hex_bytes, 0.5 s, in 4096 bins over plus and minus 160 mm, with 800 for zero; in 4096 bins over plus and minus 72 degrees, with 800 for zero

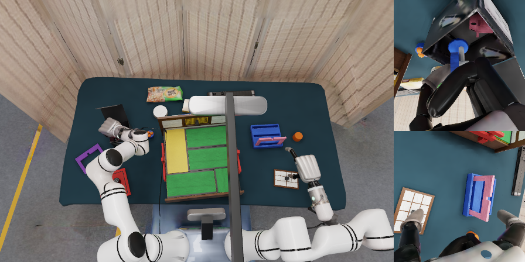R 412 1056 311, -28 84 47, -18 -52 83, 103, tips 13 67 146, 6 162 148, -8 77 94, -25 82 77, -43 75 77. L -355 1132 498, 33 83 45, -86 8 50, 26, tips 18 95 116, 44 118 142, 34 76 79, 51 74 70, 61 80 51. Camera 1238, 1 92 40, 100 -1 0

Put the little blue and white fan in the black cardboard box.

8008008008008008000008008008008008008008008008008008008008008008008F9820976800800800FFF800800800800800800800800800800800800800800800
